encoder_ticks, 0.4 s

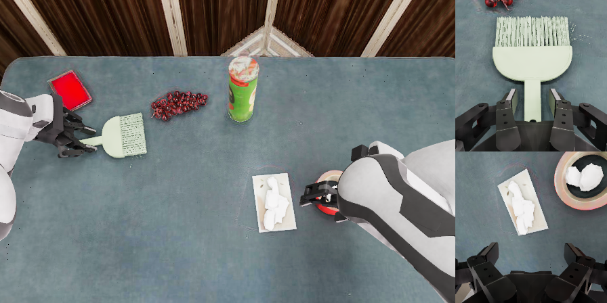R joints 10 -14 -8 -158 34 138 -57, 366 -164 150, -4 41 -91, -21 -90 -39, 85. L joints 17 33 10 -116 -50 129 94, 529 424 25, 15 -50 -85, -96 -29 0, 42. Camera 204 20 859, 36 3 -93, 9 -100 0
2163,1889,1962,250,2438,3615,1394,85,2246,2419,2166,723,1474,3520,3120,42

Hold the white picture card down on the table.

2164,1889,1961,249,2437,3615,1395,85,2247,2394,2172,717,1489,3506,3105,46
